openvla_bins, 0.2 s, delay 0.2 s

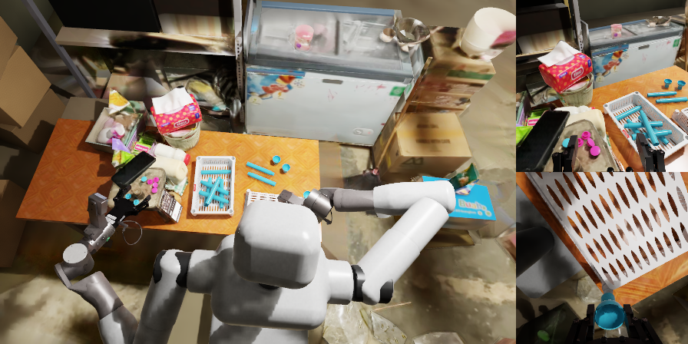R 190 219 1203, -1 48 88, 62 -68 38, 35. L -398 72 1030, 41 -65 64, 90 41 -17, 70. Camera 1257, 1 -46 -89

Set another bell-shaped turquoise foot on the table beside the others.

128 124 129 129 127 127 79 128 128 128 128 128 128 255
